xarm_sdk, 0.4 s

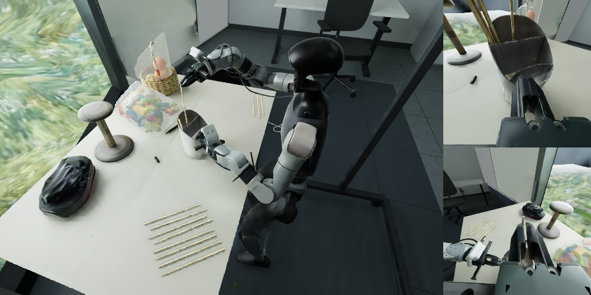R 420 11 323, 48 85 -20, 87 -49 2, 3. L 357 41 117, 76 -60 -22, -62 -79 1, 0. Camera 77 655 757, 21 -66 -72, -95 -30 0
right.set_servo_cartesian([420.2, 11.0, 322.7, 175.6, -78.4, 64.9])
right.set_gripper_position(29)
left.set_servo_cartesian([356.8, 41.2, 116.8, 178.6, -77.0, -36.9])
left.set_gripper_position(0)

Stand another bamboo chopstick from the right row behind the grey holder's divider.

right.set_servo_cartesian([434.4, 25.9, 227.3, 176.9, -73.2, 63.4])
right.set_gripper_position(0)
left.set_servo_cartesian([355.9, 41.9, 112.3, 177.5, -75.5, -35.6])
